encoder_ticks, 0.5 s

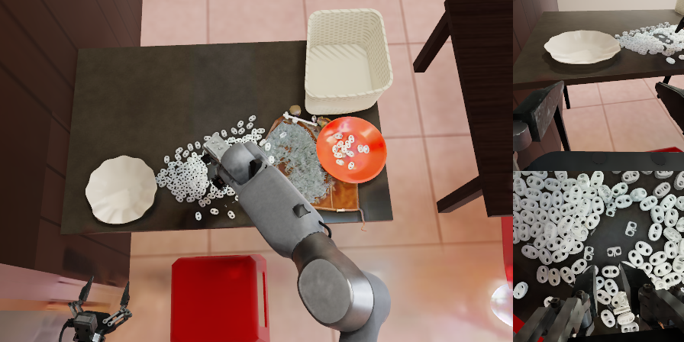R joints 39 74 -104 56 104 -41 -18, 678 -73 48, 22 22 -95, 71 -71 0, 27. L joints 100 -72 -30 -128 -12 12 0, 413 198 91, 94 -18 -29, -18 -98 1, 88. Camera 322 -158 1187, 31 -1 -95, -4 -100 0
2487,2890,859,2685,3228,1583,1840,27,3184,1226,1709,586,1908,2187,2053,88

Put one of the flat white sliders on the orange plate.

2482,2948,776,2614,3265,1610,1778,26,3184,1226,1709,586,1908,2187,2053,88
